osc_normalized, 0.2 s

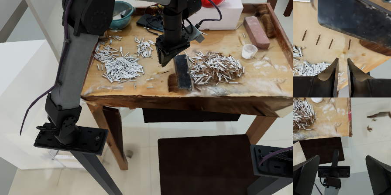R 273 -357 320, 48 -2 -88, 1 -100 2, 87. L 316 64 45, 6 -3 -100, -85 -52 -4, 15. Camera -241 2 558, 60 15 -79, 15 -99 -7

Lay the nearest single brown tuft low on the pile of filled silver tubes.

[0.000, 0.000, 0.000, 0.000, 0.000, 0.000, -1.00, 0.003, -0.007, -0.037, 0.017, 0.015, 0.003, 0.65]
